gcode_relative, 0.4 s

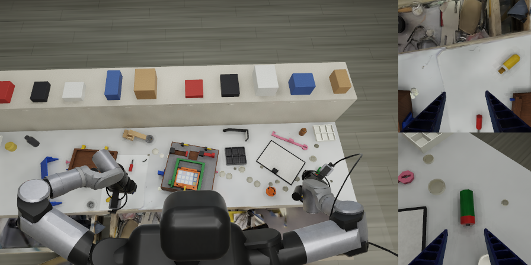R 337 -615 56, 50 -50 -71, -71 -71 0, 49. L 283 282 116, -15 1 -99, 14 99 -1, 55. Camera -1 -26 1341, 42 -2 -91, -4 -100 1

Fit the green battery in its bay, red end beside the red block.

T1 G91 G1 X0.0 Y0.0 Z0.0 A0.0 B0.0 C0.0 S49.1
T2 G91 G1 X-1.6 Y45.1 Z-1.7 A0.4 B1.3 C1.1 S56.0
